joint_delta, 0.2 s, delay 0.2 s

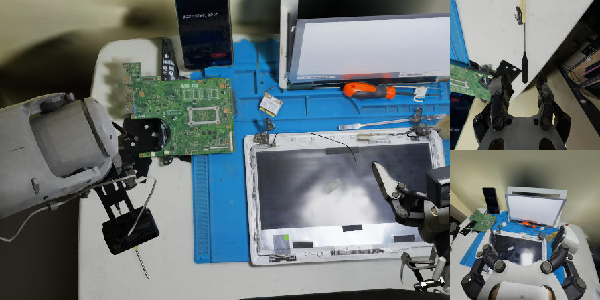R joints -128 -69 93 -136 -73 5 13, 354 -244 217, 96 13 -25, 13 -99 -2, 120. L joints -2 -60 34 -88 111 -49 12, 385 175 43, -1 -1 -100, -34 94 0, 50. Camera 188 15 1057, 22 -2 -98, -9 -100 0

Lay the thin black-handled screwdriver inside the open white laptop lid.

L504475533529478530485499
